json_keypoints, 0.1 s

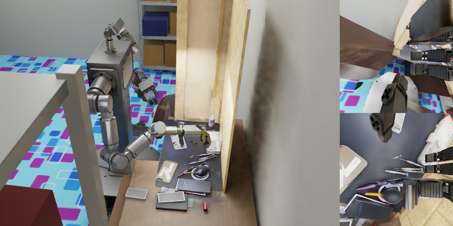R 479 -181 88, -2 -3 -100, -100 7 2, 103, tips -60 -38 150, -93 -155 147, -69 -175 144, -6 -90 64. L 181 204 111, 22 -2 -98, 71 -68 17, 21, tips -57 92 118, -57 116 114, -34 141 123, -11 105 31. Camera 494 -1623 1291, -8 82 -56, 99 10 0
{"right": {"points": [481.0, -177.8, 207.5, 540.1, -185.4, 86.5, 417.3, -177.1, 88.6], "thumb": [-59.6, -37.6, 150.1], "index": [-92.6, -154.9, 147.3], "middle": [-68.6, -175.1, 144.2], "ring": [-5.7, -90.0, 63.7]}, "left": {"points": [154.4, 206.0, 227.9, 195.6, 189.7, 114.5, 166.3, 217.8, 107.3], "thumb": [-57.1, 92.2, 118.4], "index": [-57.2, 116.3, 114.4], "middle": [-34.1, 141.5, 123.1], "ring": [-11.3, 104.8, 31.4]}}

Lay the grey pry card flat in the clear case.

{"right": {"points": [483.3, -191.3, 205.9, 543.0, -198.3, 85.0, 419.2, -191.1, 87.0], "thumb": [-59.6, -37.8, 150.1], "ring": [-5.7, -90.1, 63.9]}, "left": {"points": [154.5, 206.1, 227.8, 196.1, 189.3, 114.5, 165.9, 218.2, 107.1], "thumb": [-57.1, 92.7, 117.8], "index": [-56.9, 115.4, 113.8], "middle": [-33.9, 140.9, 122.9], "ring": [-11.3, 104.8, 31.3]}}
